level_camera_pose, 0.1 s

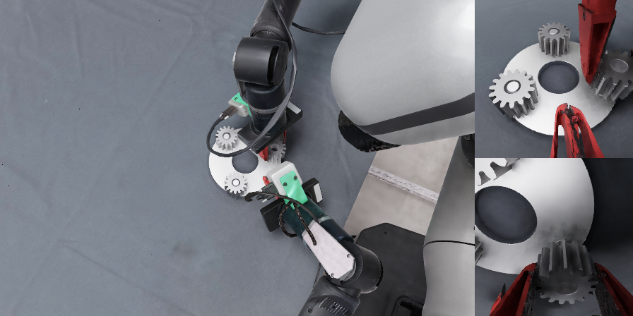R 70 767 310, 15 97 -17, 73 0 68, 42. L 58 772 248, -47 50 73, 84 0 54, 0. Camera 814, 0 93 36, 100 0 0
R517692328515597483573500568042 L514693312453550573584500554000

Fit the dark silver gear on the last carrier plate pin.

R518694328515597483574500568028
